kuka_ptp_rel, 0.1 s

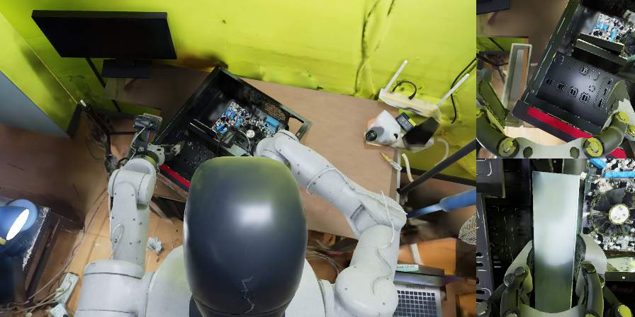R joints -31 -64 20 -86 -36 -4 59, 459 1 145, 25 43 -87, 86 -52 -1, 46. L joints 89 -83 -93 -126 78 -7 -64, 457 251 268, 80 -11 -59, -15 -99 -2, 121. Camera 6 -10 1352, 34 2 -94, 4 -100 -1

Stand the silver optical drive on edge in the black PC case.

R: GRIP(32.3)
